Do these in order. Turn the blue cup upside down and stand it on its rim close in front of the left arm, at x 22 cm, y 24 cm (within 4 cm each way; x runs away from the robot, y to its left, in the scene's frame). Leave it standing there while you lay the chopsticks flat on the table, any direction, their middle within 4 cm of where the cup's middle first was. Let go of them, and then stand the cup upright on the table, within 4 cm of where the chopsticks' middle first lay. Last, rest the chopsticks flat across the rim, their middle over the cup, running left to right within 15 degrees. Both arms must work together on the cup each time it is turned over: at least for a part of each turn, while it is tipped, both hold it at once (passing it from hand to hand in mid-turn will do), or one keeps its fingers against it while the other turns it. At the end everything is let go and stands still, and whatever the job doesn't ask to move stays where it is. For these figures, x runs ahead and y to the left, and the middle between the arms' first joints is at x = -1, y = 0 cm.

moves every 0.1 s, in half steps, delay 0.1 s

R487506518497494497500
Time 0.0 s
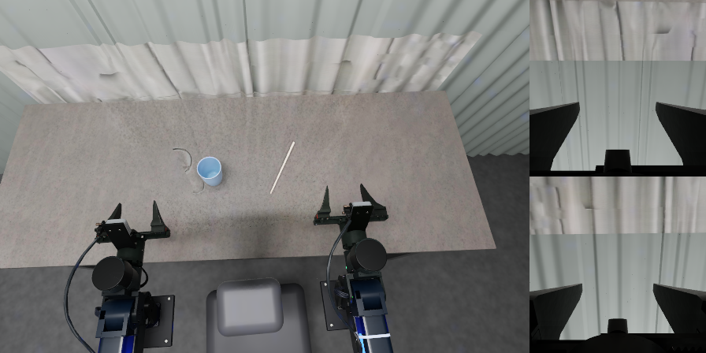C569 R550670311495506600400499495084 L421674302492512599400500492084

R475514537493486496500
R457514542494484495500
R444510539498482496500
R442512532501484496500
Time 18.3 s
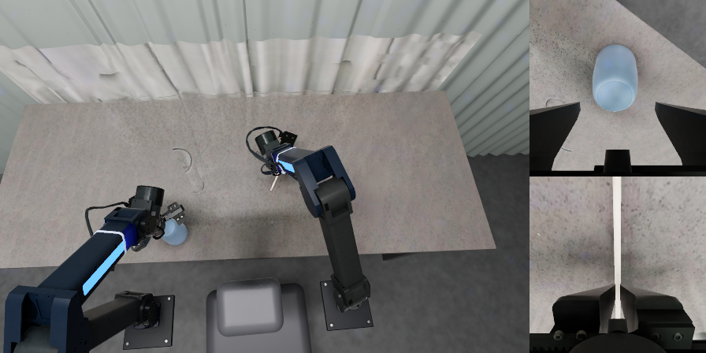C569 R517736357517591539409500541005 L425713294489598517418500443083

R497490503
R497490503
R499490504
R499494504
hold
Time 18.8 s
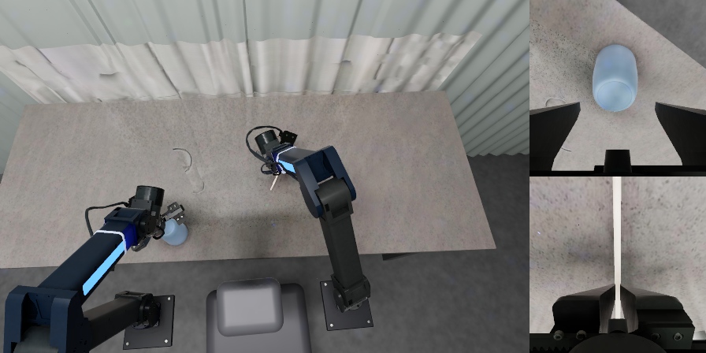C569 R517735357517590539409500541005 L425713294489598517418500443083

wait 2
R483498498500482500495
R467496495500466500495
R454496494501454499495
R451498495501452499495
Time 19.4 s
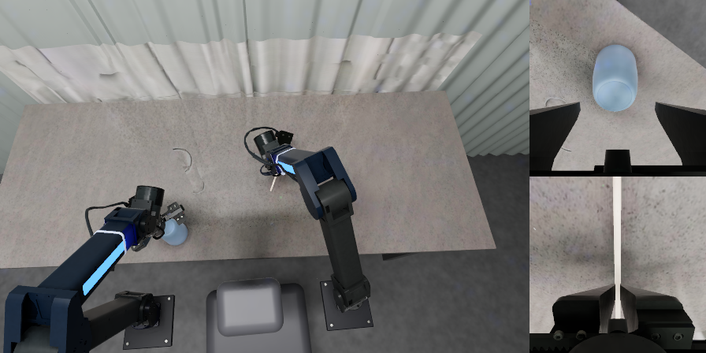C569 R513735356512590541404500529005 L425713294489598517418500443083

R453498496501452499495
R454498494501452499495
R454498494503452500495
R453500493503452500495
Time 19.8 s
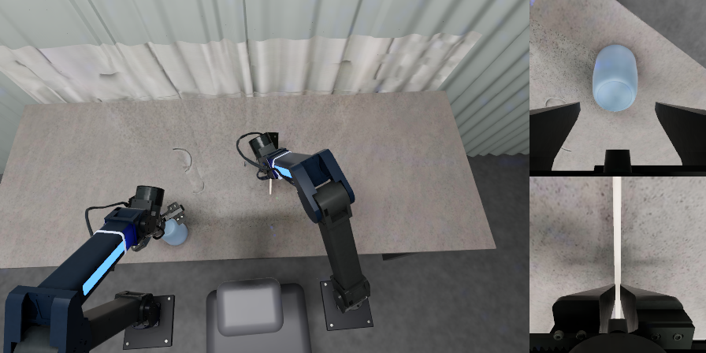C569 R505734355500590543400500500005 L425713294489598517418500443083

R453498496501452501495
R451498495500452500495
R451498495501452499495
R451502492501452499495
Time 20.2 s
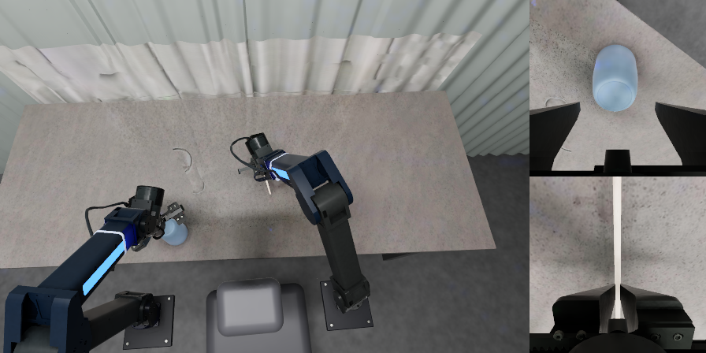C569 R496733354488590542404500472005 L425713294489598517418500443083

R454508489501452499495
R455508490500452500495
R453508490500450500495
R453508490499450499495
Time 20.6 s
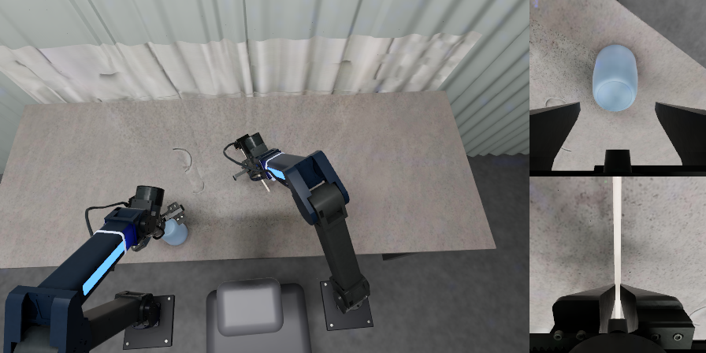C569 R489733353478590538414501449005 L425713294489598517418500443083

R454510486499450499495
R454510483499450499495
R454512483499452499495
R454512483499452499495
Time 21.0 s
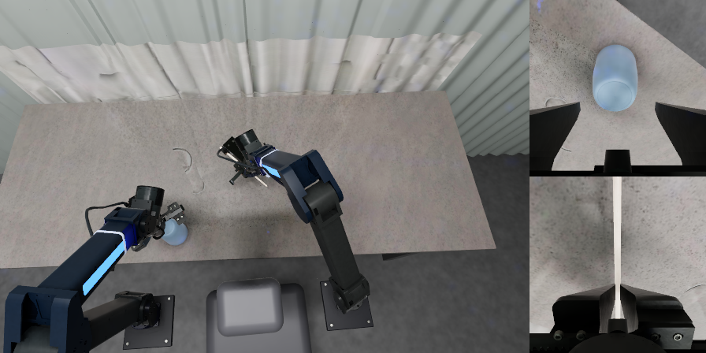C569 R480733352468590530436502423005 L425713294489598517418500443083

R456512483499450499495
R456512483499450499495
R455514482497450500495
R455516479496450499495
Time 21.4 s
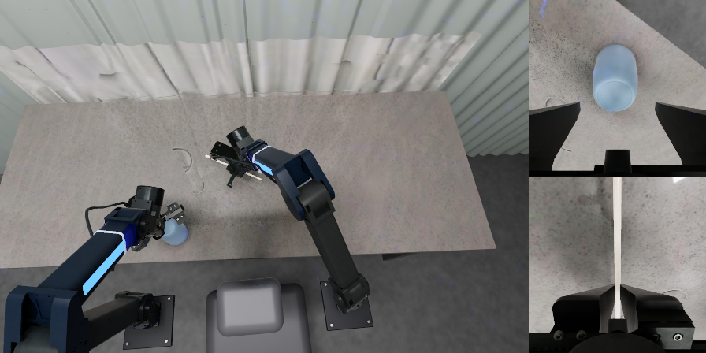C569 R471733351461590520461503408005 L425713294489598517418500443083

R458518479496450499495
R458518479496450499495
R459520477496450499495
R460522476496450499495
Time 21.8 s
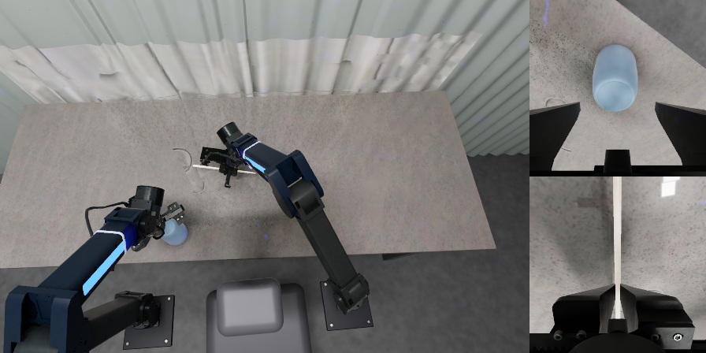C569 R464735350458590509486504401005 L425713294489598517418500443083

R460528476496450499495
R463530475494452500495
R473538476494464500495
R483544477494478500495
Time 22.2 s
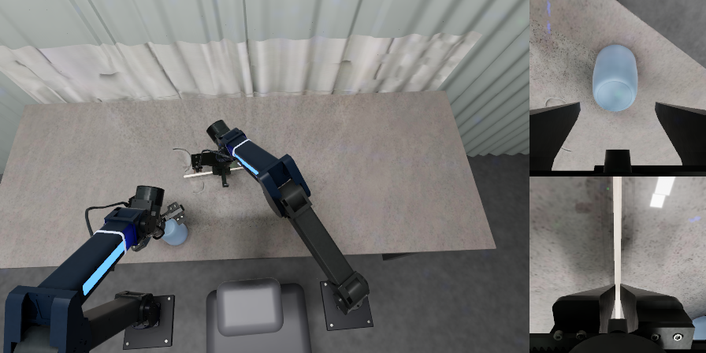C569 R456738349458591497517504402005 L425713294489598517418500443083

R492540485494488500495
R495534488493494502495
R498522490495498503495
R499516489495498503495
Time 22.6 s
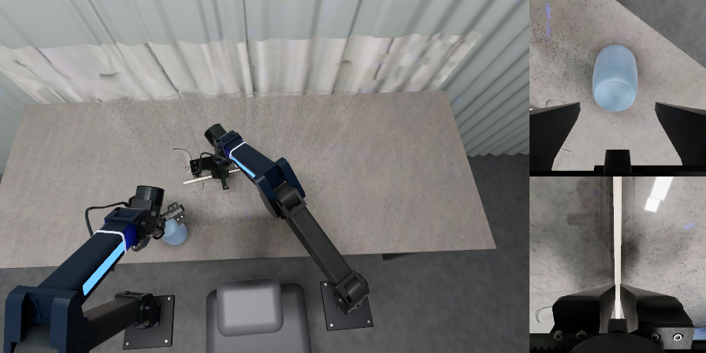C569 R454743347460591493524503403005 L425713294489598517418500443083

R498512490496498502521
R497508492496498502521
R497508492496498502515
R499510492
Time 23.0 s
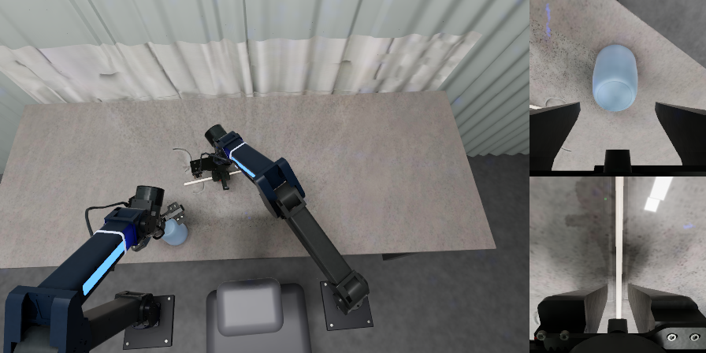C569 R454744347459591493524503403024 L425713294489598517418500443083

R499510492
R500504494
hold
R503476500
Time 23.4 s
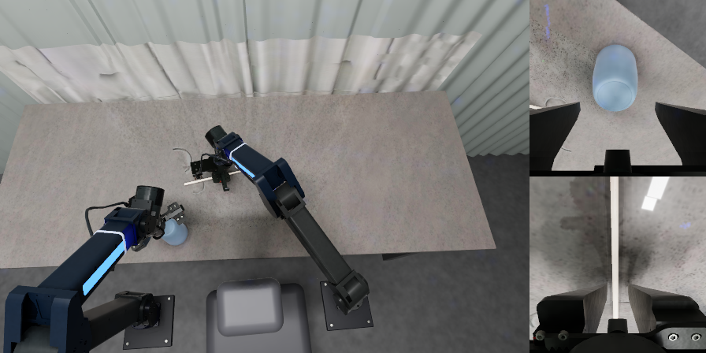C569 R454745346459591491525502403025 L425713294489598517418500443083

R504452501
R506436502
R506434505
R506462502
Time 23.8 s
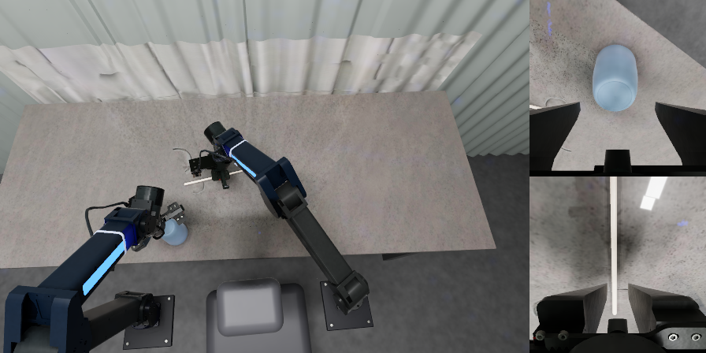C569 R455738346459591491525501403025 L425713294489598517418500443083

R504486501
R501496499
R500496500
R500496500
